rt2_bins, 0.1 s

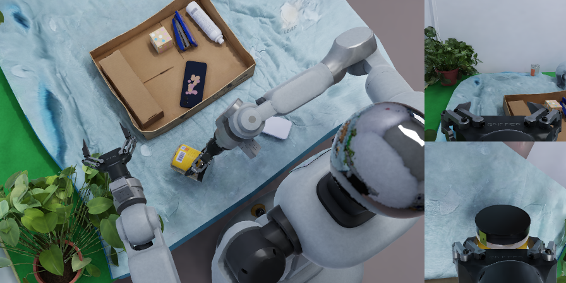R 314 173 71, 10 55 -83, -39 79 48, 84. L 485 341 276, 96 -14 -25, -14 -99 1, 102. Camera 7 307 1443, 24 -16 -96, -56 -83 0

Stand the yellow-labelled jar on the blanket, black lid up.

0 130 124 129 134 135 119 149 128 128 128 128 128 128 0
